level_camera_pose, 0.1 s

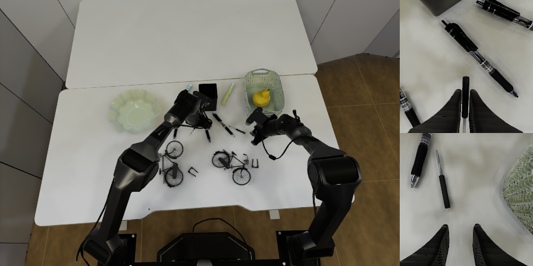R 214 917 427, -30 89 33, 63 -7 77, 21. L -22 895 448, 10 99 13, 85 -1 -53, 5. Camera 960, -1 91 42, 100 1 0
R554729357470589533563493577021 L495724362510599513585499447005

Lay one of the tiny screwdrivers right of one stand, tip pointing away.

R554729357470590533563493577021 L498724357509599511570501429000
